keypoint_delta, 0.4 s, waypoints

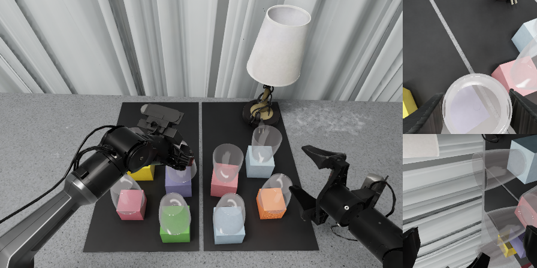R 212 462 279, -38 31 87, -6 93 -35, 99. L -57 512 363, 37 77 52, 88 -12 -45, 62. Camera 699, 0 77 63, 100 0 0

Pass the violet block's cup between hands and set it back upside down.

R499500502500500502500507494 L498517500483509508494489511
